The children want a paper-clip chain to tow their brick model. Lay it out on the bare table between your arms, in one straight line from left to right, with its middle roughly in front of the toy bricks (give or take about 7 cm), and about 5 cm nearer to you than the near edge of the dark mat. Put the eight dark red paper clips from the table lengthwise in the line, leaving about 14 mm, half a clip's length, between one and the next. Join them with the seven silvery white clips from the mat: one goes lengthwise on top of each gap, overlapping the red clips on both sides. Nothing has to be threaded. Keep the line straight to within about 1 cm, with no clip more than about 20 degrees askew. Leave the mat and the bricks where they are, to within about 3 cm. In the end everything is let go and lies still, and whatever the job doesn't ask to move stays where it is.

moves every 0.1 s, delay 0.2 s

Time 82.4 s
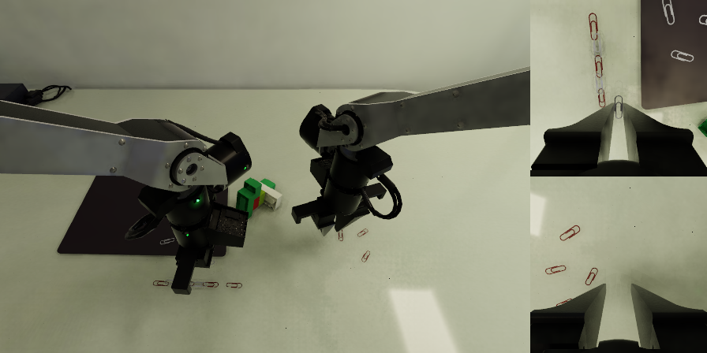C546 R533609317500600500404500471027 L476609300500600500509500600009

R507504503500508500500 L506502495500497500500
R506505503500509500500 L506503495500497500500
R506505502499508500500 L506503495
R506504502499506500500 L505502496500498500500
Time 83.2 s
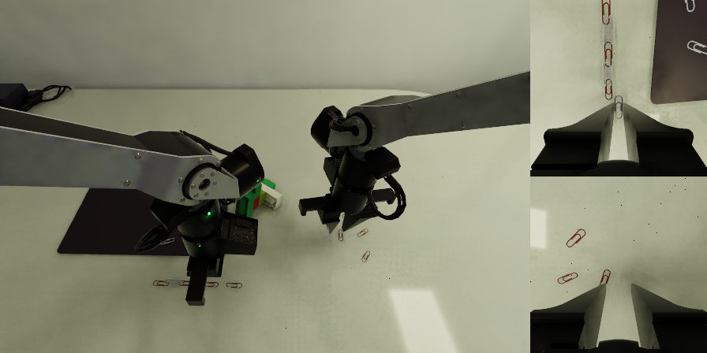C546 R536611319500600500401500485027 L479611298500600500504500600009

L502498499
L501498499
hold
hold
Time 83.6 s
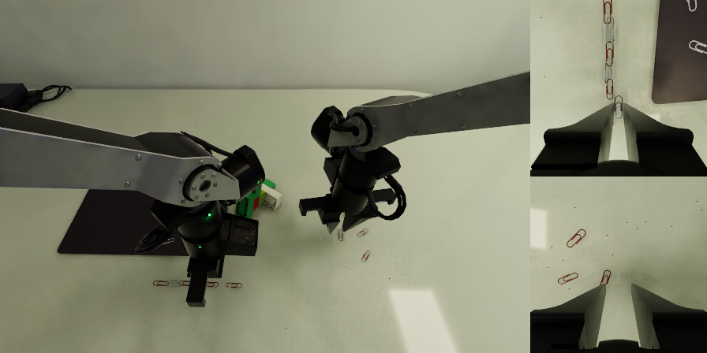C546 R536611319500600500401500486027 L479611298500600500504500600009

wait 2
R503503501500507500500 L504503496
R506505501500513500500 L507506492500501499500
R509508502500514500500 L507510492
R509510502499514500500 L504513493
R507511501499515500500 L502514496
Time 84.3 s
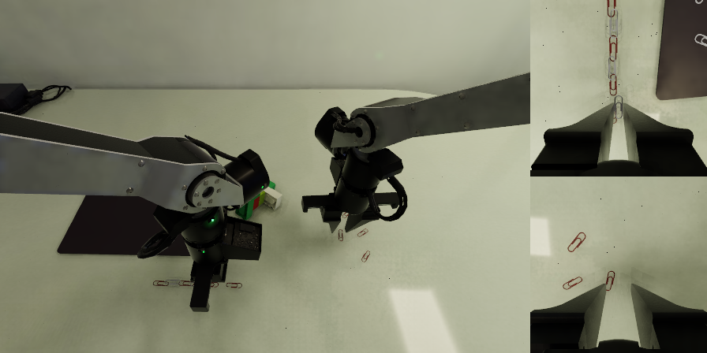C546 R538612319499600500400499501027 L481612296501600501504499600009

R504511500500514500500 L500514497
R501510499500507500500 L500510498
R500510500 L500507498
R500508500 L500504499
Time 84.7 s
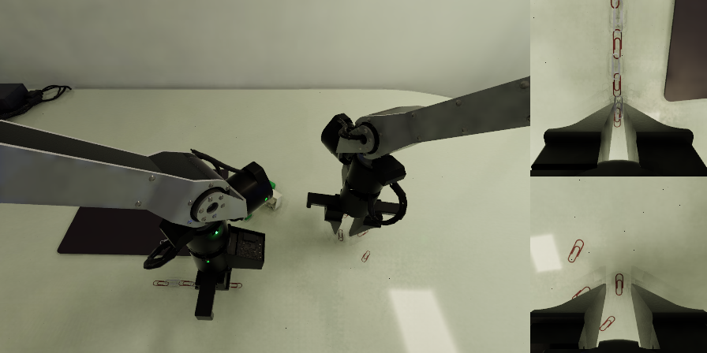C546 R540616320500600500402500518027 L482616295501600500504499600009

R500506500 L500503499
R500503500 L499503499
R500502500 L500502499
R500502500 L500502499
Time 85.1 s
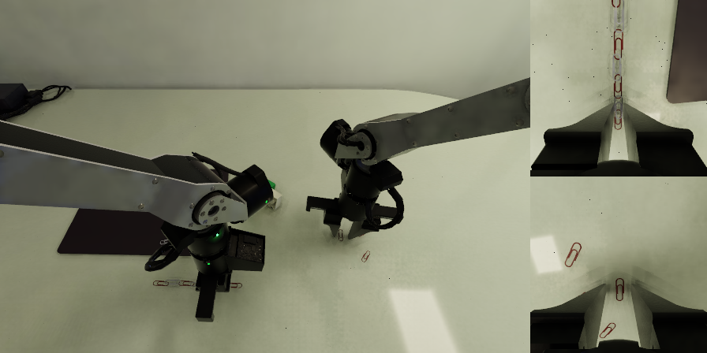C546 R540618320500600500402500518027 L482617295501600500504499600009

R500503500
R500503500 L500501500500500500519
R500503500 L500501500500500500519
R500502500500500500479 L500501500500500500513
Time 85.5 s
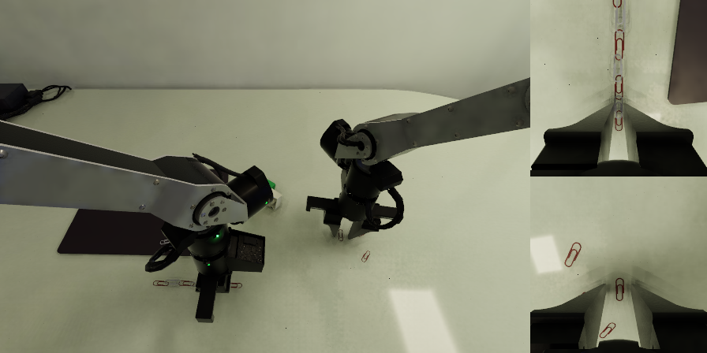C546 R540618320500600500402500518027 L482617295501600500504500600014

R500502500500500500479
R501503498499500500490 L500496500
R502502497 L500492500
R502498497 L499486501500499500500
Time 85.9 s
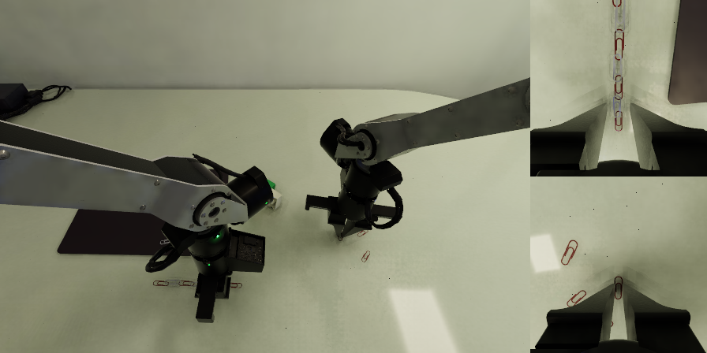C546 R540618321498600501402498518007 L482617295501600500504500600025

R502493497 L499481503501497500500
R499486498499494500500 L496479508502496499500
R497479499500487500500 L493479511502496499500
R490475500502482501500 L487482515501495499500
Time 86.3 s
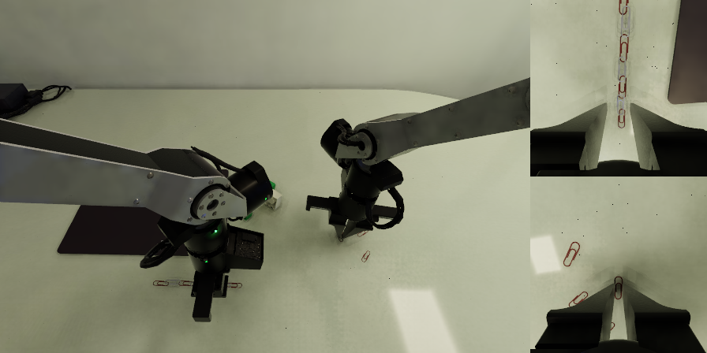C546 R541618319500600498401500516007 L480613294500600499502501600025

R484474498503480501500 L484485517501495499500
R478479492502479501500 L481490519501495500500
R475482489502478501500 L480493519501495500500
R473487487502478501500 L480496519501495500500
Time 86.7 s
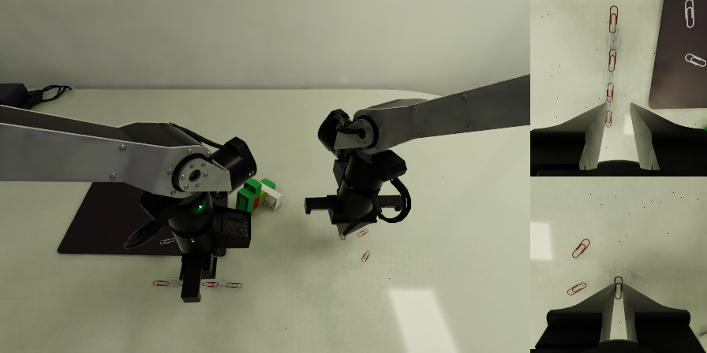C546 R537611317500600498401500490007 L475608300500600499496501600025

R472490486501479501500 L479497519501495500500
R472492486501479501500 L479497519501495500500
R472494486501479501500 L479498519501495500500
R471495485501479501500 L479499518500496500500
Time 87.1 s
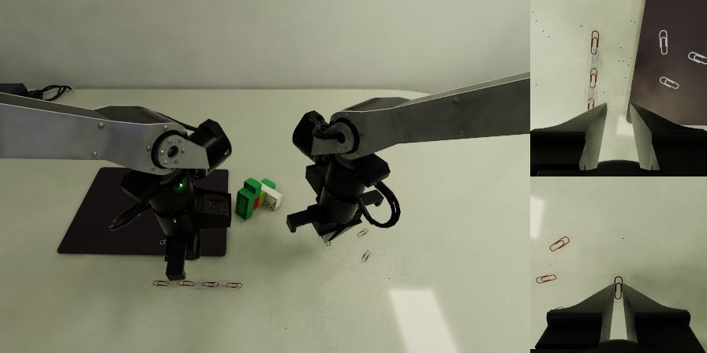C546 R527608311500600498408499461007 L468607306501600500489500599025

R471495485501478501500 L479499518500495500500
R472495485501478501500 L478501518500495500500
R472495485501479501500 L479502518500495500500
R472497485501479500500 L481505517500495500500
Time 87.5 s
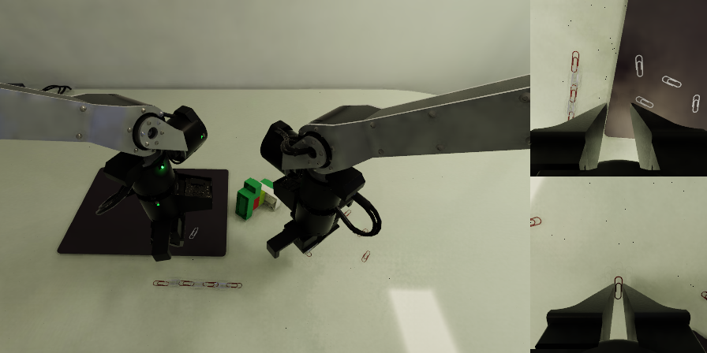C546 R517608305499600499423499436007 L460607313501600500484500599025

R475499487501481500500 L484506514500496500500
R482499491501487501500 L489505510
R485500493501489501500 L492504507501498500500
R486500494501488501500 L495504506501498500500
